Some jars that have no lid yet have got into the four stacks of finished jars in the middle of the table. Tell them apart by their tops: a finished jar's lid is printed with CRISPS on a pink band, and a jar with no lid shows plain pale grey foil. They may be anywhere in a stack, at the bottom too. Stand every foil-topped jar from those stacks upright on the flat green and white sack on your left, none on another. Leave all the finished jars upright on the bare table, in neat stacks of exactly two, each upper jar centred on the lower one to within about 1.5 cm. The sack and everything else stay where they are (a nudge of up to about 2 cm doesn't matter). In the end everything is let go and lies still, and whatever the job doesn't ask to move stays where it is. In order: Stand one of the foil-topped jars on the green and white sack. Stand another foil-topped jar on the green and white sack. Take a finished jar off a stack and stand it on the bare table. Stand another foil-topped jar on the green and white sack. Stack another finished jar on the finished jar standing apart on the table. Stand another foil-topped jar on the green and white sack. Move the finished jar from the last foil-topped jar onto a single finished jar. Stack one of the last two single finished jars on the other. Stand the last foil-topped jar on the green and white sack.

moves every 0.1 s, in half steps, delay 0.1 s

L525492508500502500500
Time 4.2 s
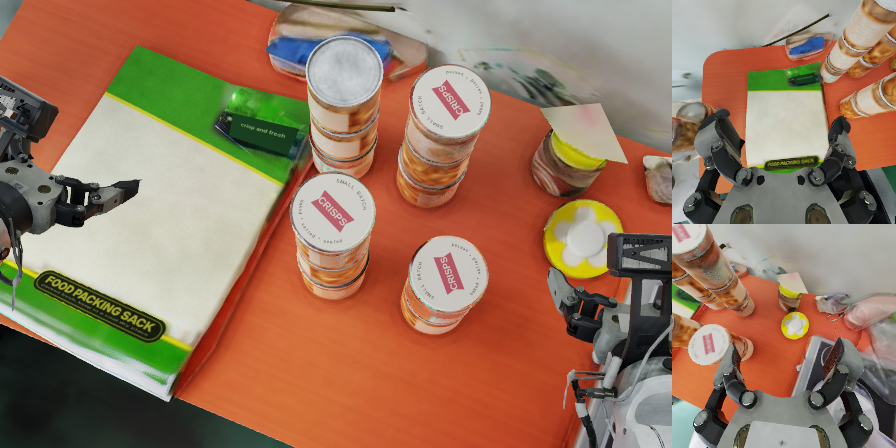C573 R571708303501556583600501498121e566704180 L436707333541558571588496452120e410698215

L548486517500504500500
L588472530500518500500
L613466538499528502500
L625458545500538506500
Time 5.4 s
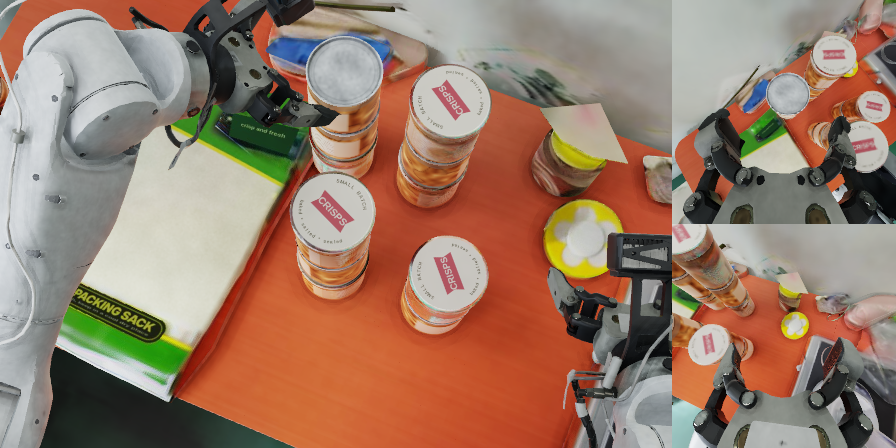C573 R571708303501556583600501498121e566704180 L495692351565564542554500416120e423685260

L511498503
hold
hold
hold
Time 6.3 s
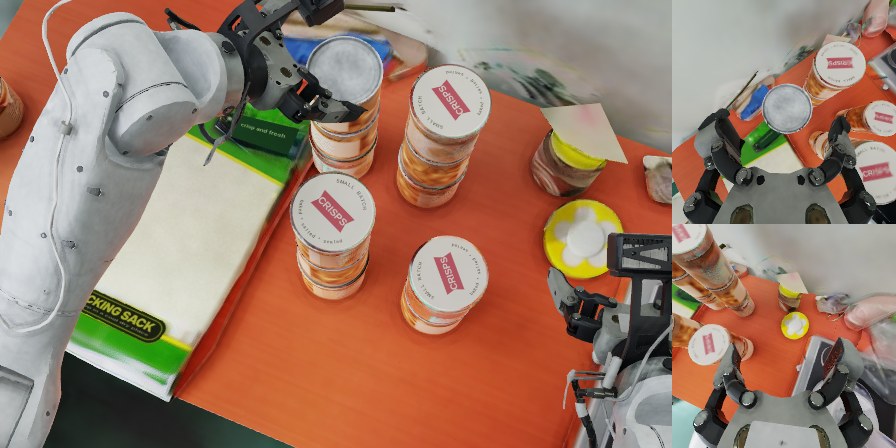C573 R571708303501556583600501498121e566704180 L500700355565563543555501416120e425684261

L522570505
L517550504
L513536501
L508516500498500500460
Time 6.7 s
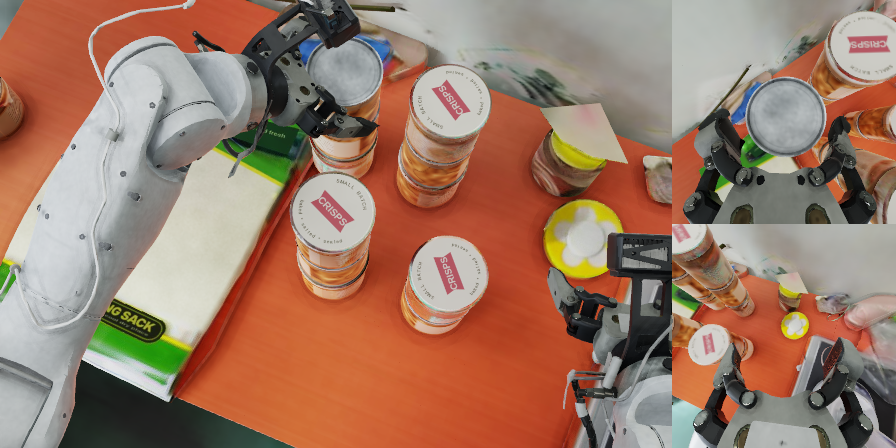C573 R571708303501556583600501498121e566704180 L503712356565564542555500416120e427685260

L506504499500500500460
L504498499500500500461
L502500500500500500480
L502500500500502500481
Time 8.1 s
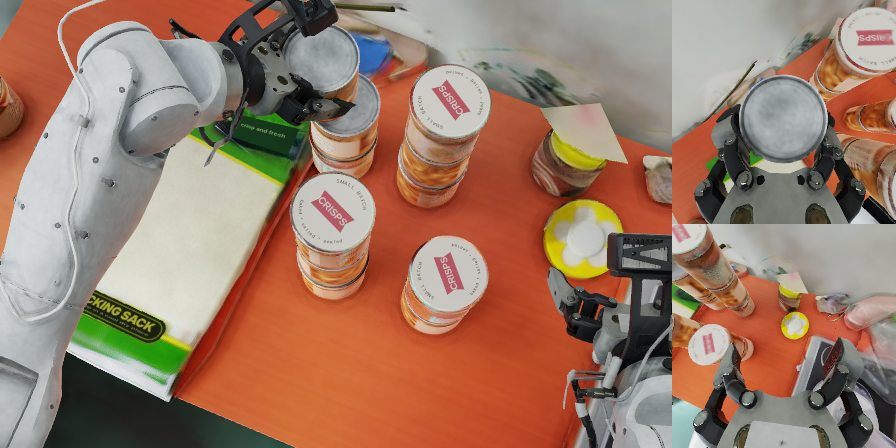C573 R571708303501556583600501498121e566704180 L495709359564565542555499417090e424684261

L375522535502480500490
L387564526500476500490
L398586521500474500490
L407604515498476500490
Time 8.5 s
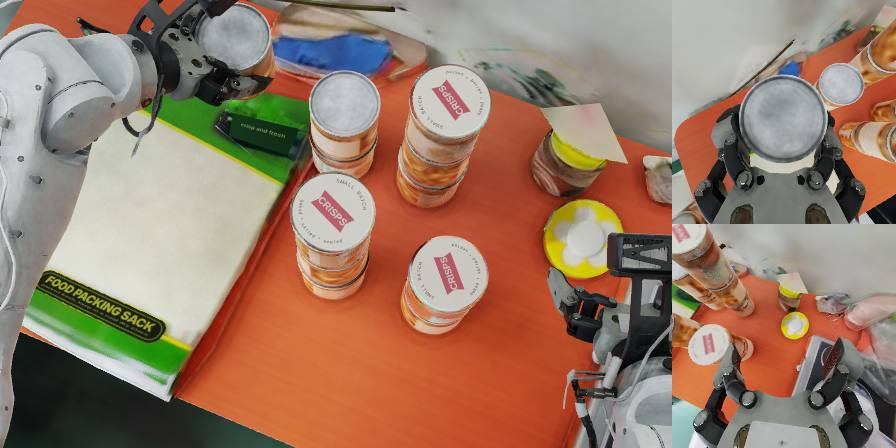C573 R571708303501556583600501498121e566704180 L472715366557563552567500426090e415684258

L407606515498476500490
L415600513498480500490
L422592511498484500490
L439576511498490500490
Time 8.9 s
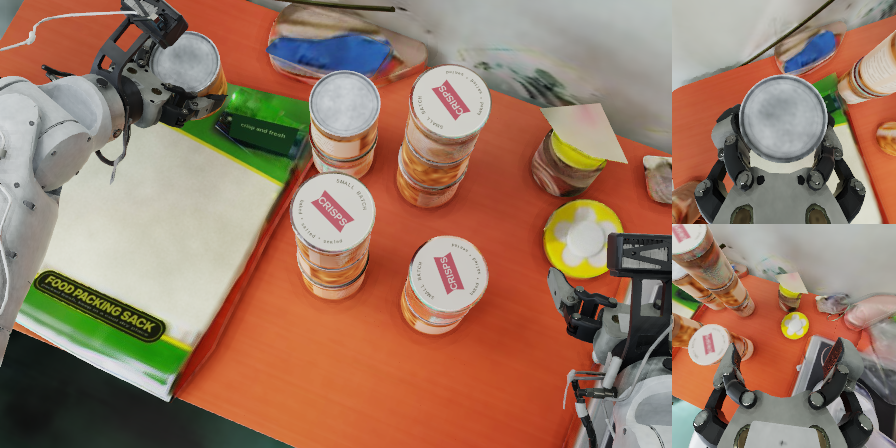C573 R571708303501556583600501498121e566704180 L455735369549563560577500436090e412686254

L452564508498494500490
L471542507
L481530505
L491512504
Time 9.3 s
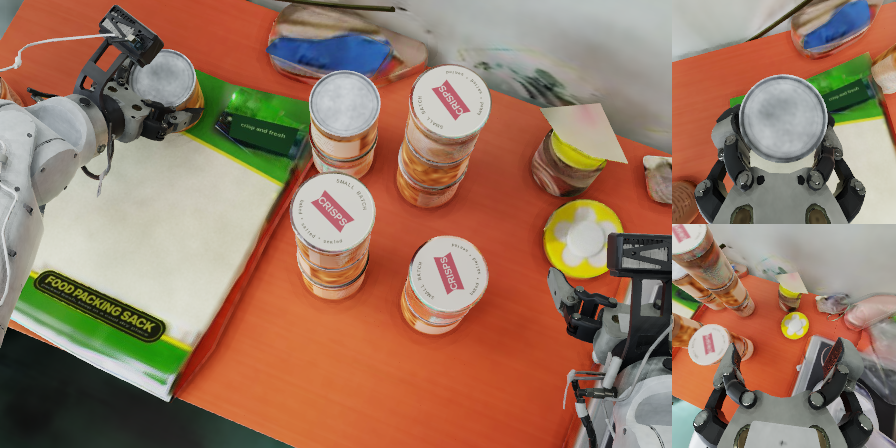C573 R571708303501556583600501498121e566704180 L447747370547564561580499440089e412685255

L497500503
hold
hold
L498500500500500500531
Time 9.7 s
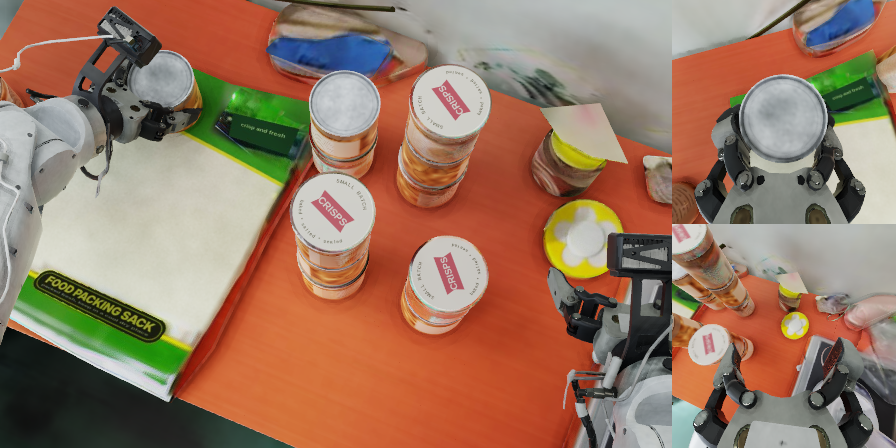C573 R571708303501556583600501498121e566704180 L446748371547564561580499440089e412685256

L498500500500500500531
L498500500500500500524
L499498502500500500506
hold
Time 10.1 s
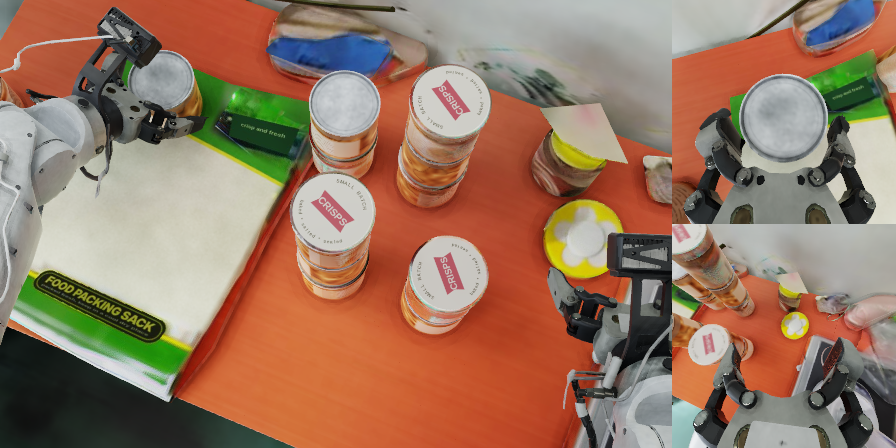C573 R571708303501556583600501498121e566704180 L446748371547564561580499440118e412685256

hold
hold
L494482491
L487464483
L485428467
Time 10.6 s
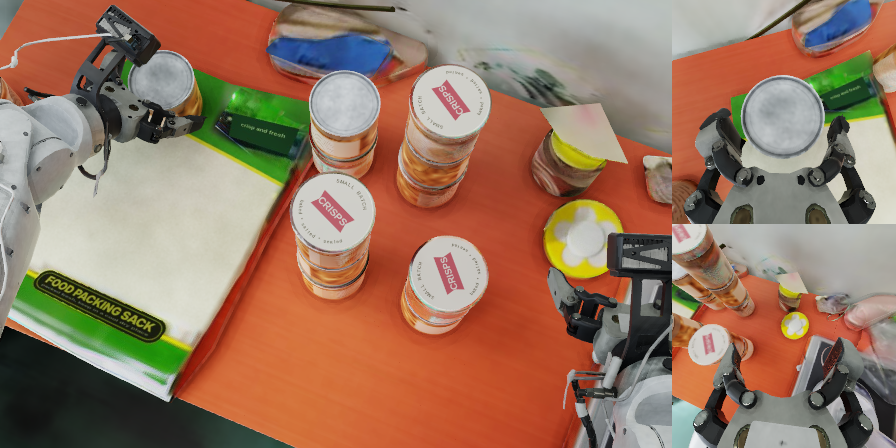C573 R571708303501556583600501498121e566704180 L446746370547564560579499439118e410685254

L488404451
L521402453504504501500
L551416458502508501500
L596434464502522500500
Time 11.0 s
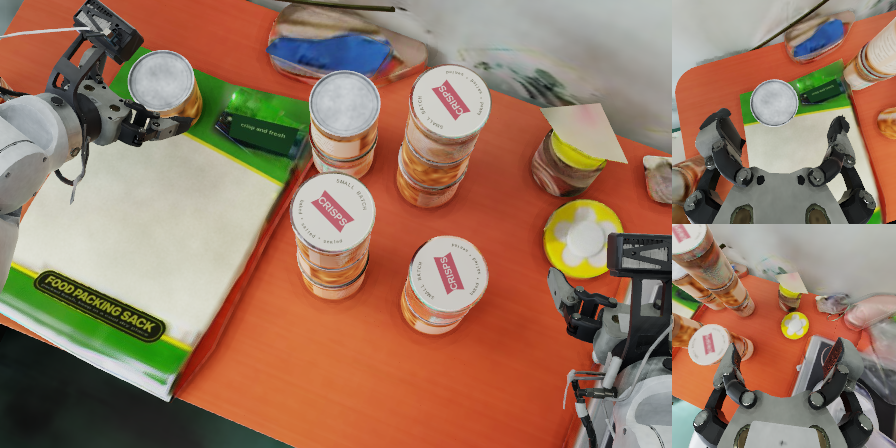C573 R571708303501556583600501498121e566704180 L447729361547565560579500438118e405688246

L622444468501532498500
L640464475500540498500
L645476485502542500500
L639488488502536500500
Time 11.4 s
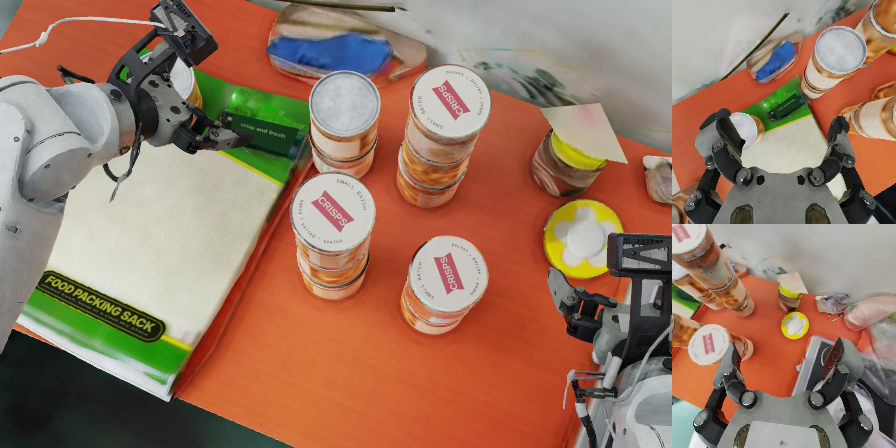C573 R571708303501556583600501498121e566704180 L471720355560564547562500422118e410688250

L635492487500530500500
L605494490500518500500
L577492493500508500500
L538496497
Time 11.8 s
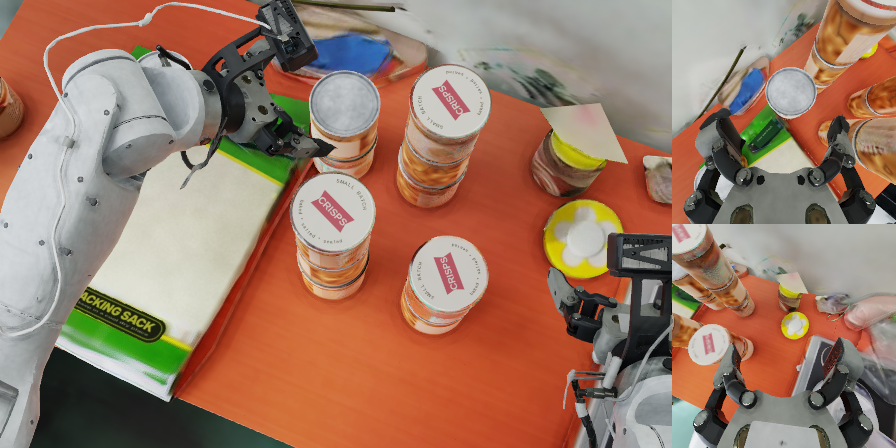C573 R571708303501556583600501498121e566704180 L495718353567564536547500412118e420686258

L516498498
hold
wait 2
L509518504
L518538508
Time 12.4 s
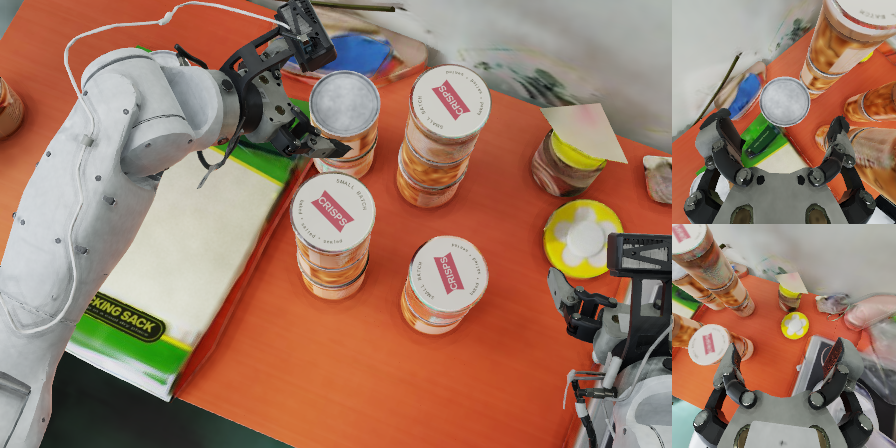C573 R571708303501556583600501498121e566704180 L498718353568564536547500412118e423686259

L529558507
L532568511
L527558508
L518542506
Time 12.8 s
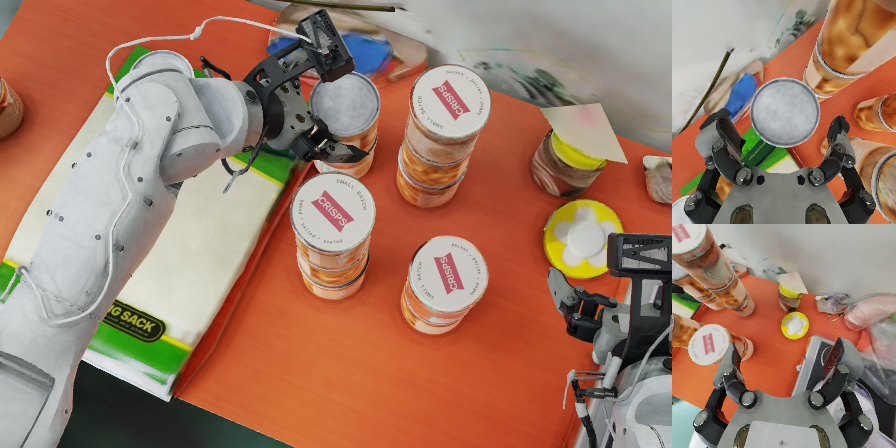C573 R571708303501556583600501498121e566704180 L503729355568564536547500412118e427685260

L509518504500502500460
L504506499500502500460
L502500500500500500463
L502500500500500500481
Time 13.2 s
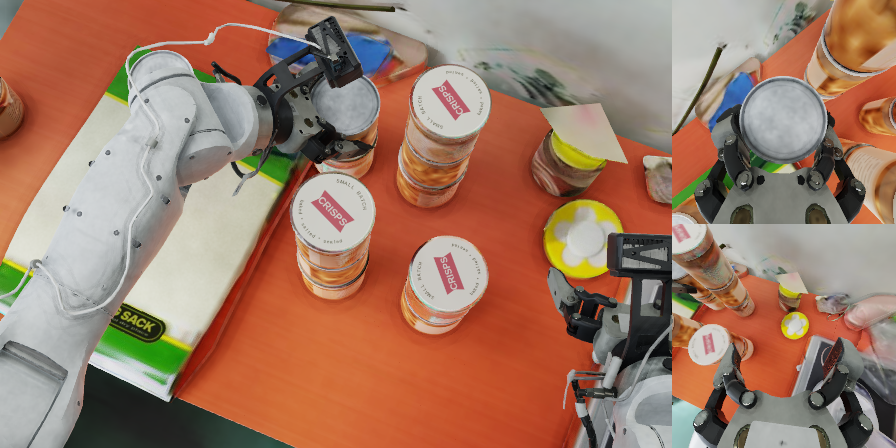C573 R571708303501556583600501498121e566704180 L505733356568564536547500412090e429684262

L502500500500500500481
L502500500500500500481
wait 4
L480484493
L461470485
L418460475501492498490
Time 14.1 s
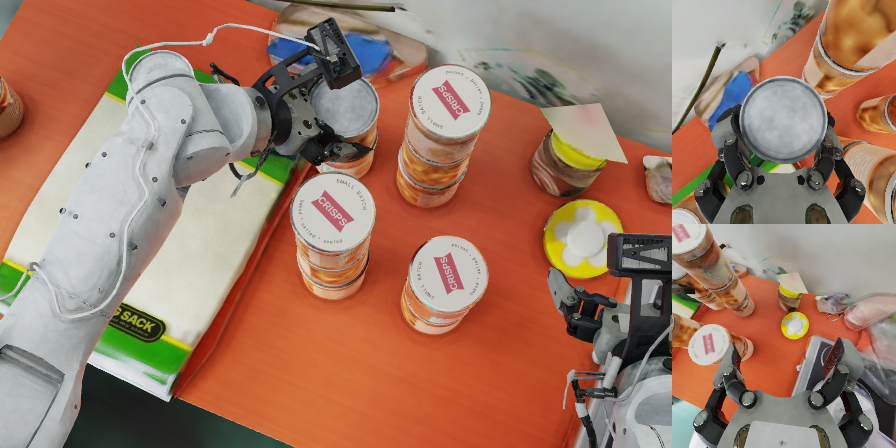C573 R571708303501556583600501498121e566704180 L503732354568565535547500411090e426685260

L388460464501486498490
L366470459500480500490
L366474457502476501490
L365498462502476501490
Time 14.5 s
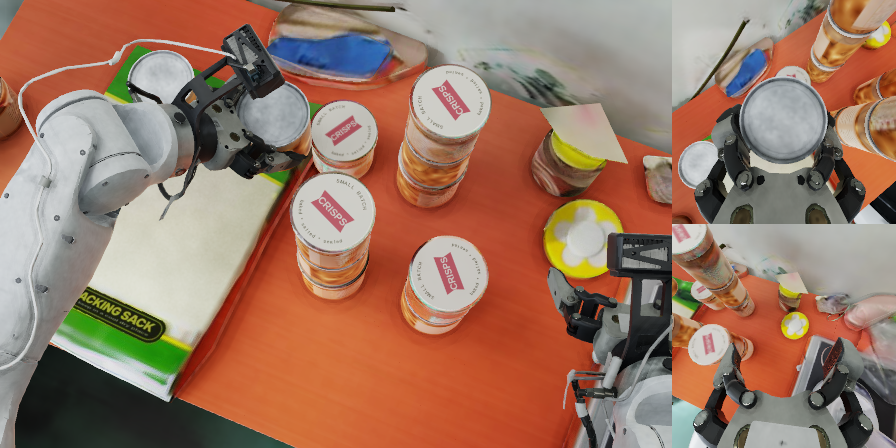C573 R571708303501556583600501498121e566704180 L481724348564564542556499417090e412690248

L368522465500476500490
L364542474500476500490
L365548480500476500490
L381560501499482502490
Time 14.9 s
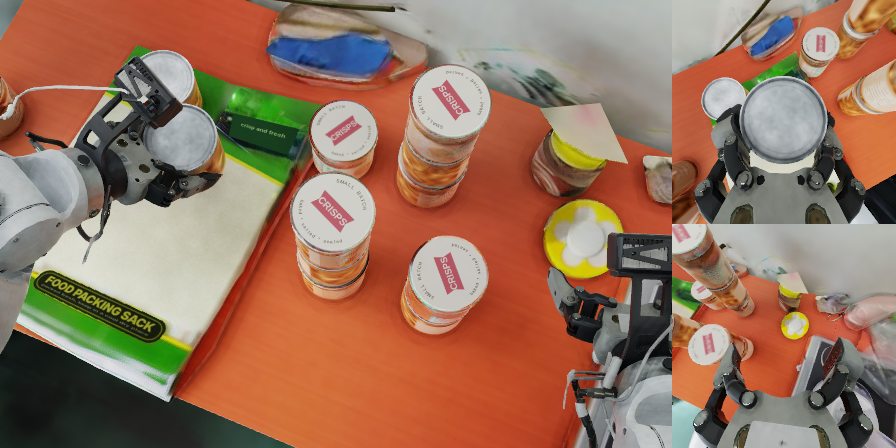C573 R571708303501556583600501498121e566704180 L455729342556563553569500428090e399691234

L401566523499488502490
L431564536
L455556542
L479540532
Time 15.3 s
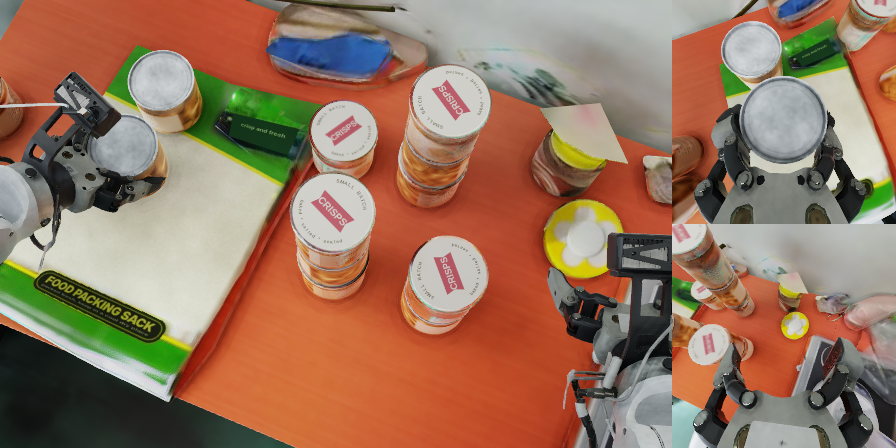C573 R571708303501556583600501498121e566704180 L438742346551565557574500433090e396690232

L490530519
L500514508
L500504502
hold
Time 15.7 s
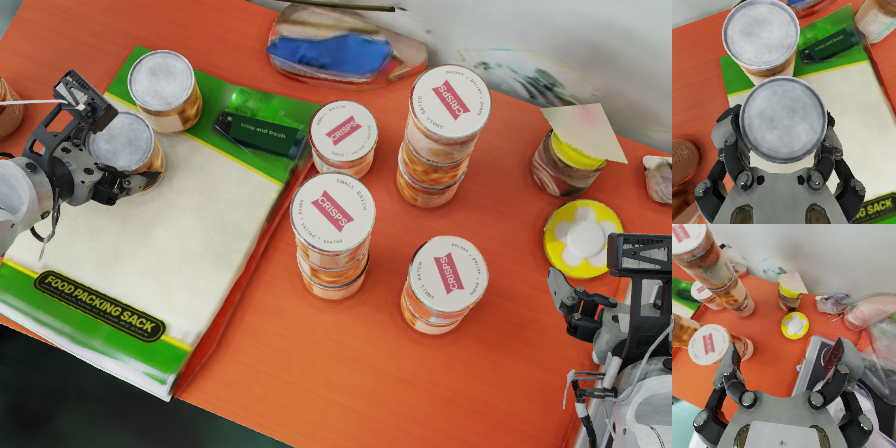C573 R571708303501556583600501498121e566704180 L435748350551565557575500433090e398689236

hold
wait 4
L500498500500500500531
L500498500500500500531
L500498500500500500524
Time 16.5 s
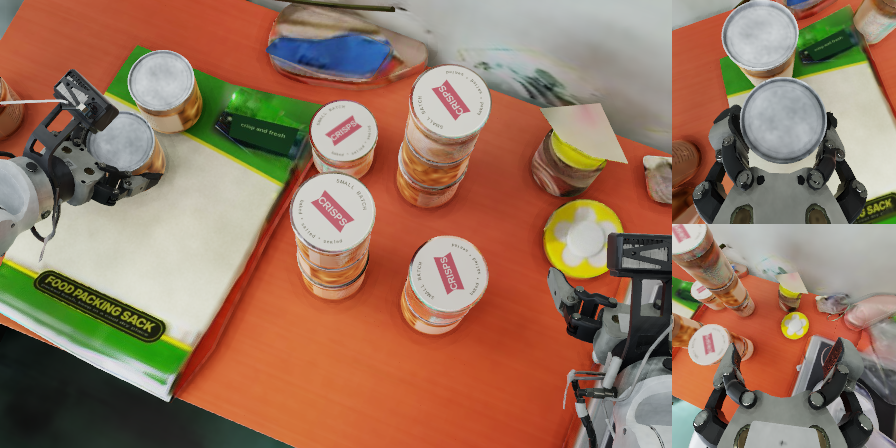C573 R571708303501556583600501498121e566704180 L436747350551564557574500433104e398689237

L498500500500500500506
hold
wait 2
L495484495
L489466490
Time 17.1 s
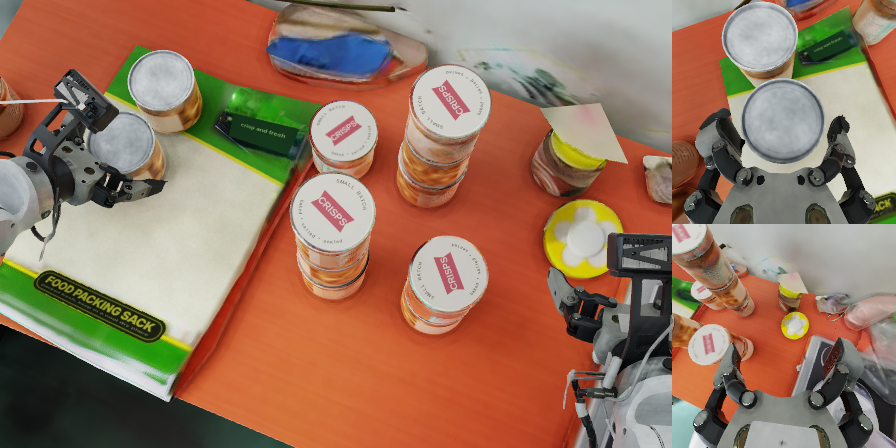C573 R571708303501556583600501498121e566704180 L436747349552564557574500433118e397689236

L486432479
L486408468
L508394459502508501500
L527392452502514501500
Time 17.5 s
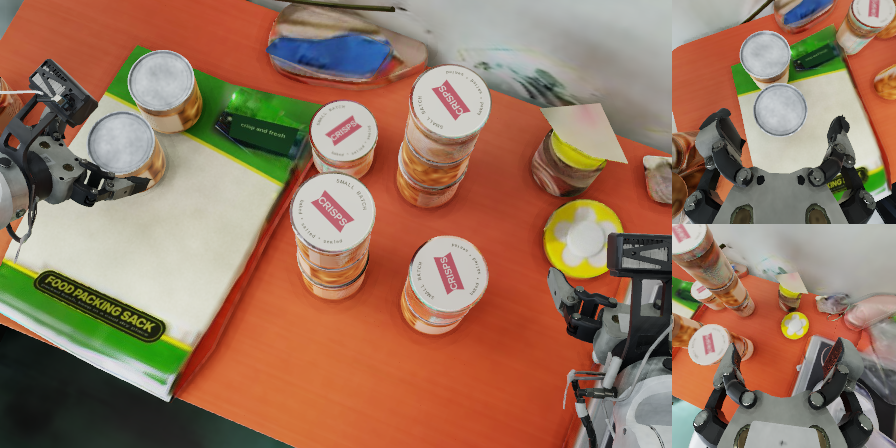C573 R571708303501556583600501498121e566704180 L434732345552564556574499432118e393688231

L557404449502518500500
L578416448502520501500
L598434445500522500500
L603444443500524500500
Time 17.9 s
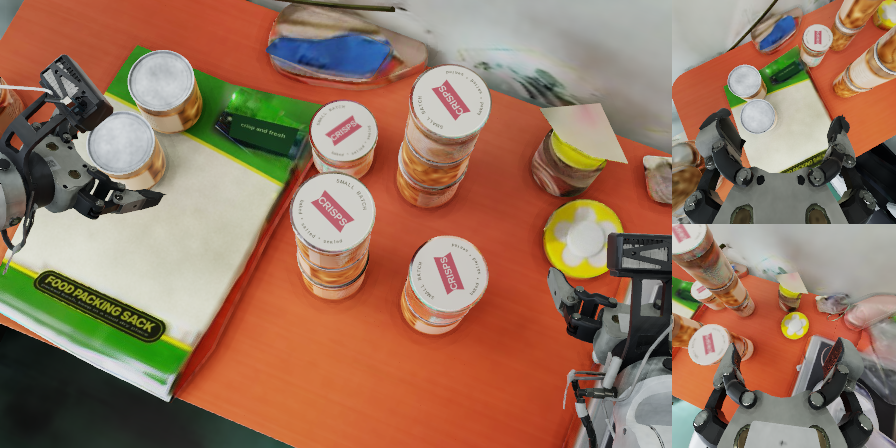C573 R571708303501556583600501498121e566704180 L447714334559564549565499424118e389686228

L610450444502524500500
L614452445502524500500
L618458446500520500500
L619460450502516500500
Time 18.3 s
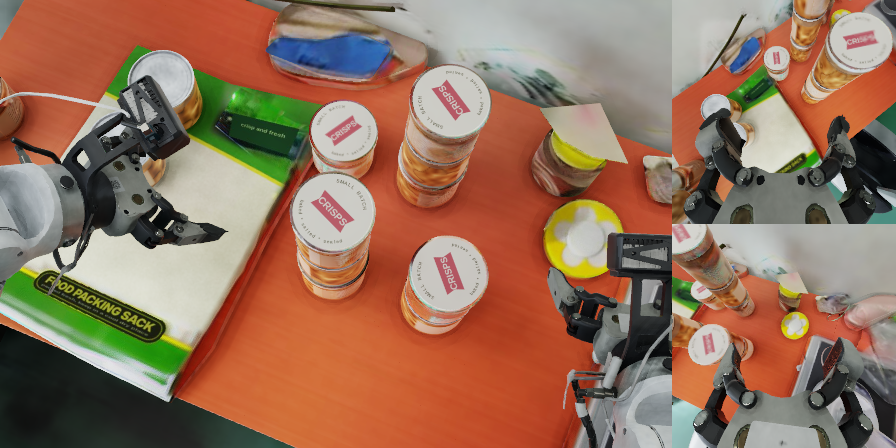C573 R571708303501556583600501498121e566704180 L468705323565565539552499414118e392687232

L618466452501510498500
L613470455
L588478464
L565484473e516498525
